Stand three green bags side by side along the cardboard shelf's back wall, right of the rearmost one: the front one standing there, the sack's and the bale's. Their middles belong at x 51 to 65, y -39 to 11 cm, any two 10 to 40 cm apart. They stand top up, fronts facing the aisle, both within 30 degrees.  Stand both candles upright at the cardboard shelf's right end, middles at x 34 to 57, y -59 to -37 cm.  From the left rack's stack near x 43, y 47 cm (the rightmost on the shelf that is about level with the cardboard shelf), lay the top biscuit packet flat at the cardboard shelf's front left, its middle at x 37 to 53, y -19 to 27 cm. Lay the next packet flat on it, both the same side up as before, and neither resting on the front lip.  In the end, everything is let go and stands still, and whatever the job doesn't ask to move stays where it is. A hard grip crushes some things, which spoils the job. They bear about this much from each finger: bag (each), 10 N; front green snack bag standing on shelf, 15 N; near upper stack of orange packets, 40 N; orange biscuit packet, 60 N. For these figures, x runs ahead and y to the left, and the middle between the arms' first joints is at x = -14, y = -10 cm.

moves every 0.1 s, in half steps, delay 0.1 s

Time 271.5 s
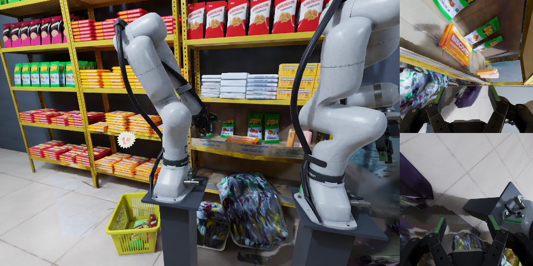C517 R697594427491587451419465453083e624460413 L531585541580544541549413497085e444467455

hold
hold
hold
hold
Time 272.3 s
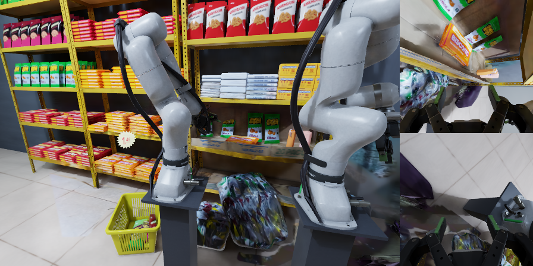C517 R697594427491587451419465453083e624460413 L531585541580544541549413497085e444467455

hold
hold
hold
hold
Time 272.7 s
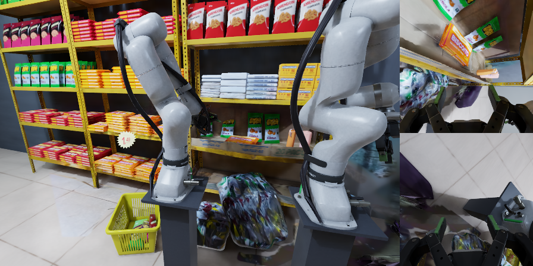C517 R697594427491587451419465453083e624460413 L531585541580544541549413497085e444467455

done
